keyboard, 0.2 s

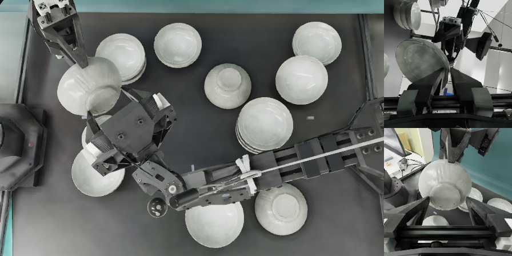R -146 546 191, -61 29 74, 78 2 63, 64. L -185 513 251, 57 11 -82, 20 -98 1, 10. Camera 799, -1 96 26, 100 1 0

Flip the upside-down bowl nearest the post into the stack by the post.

R> d26 f7 w5 k5 e1 l4 L> a4 f1 w11 i11 e2 j5 x10
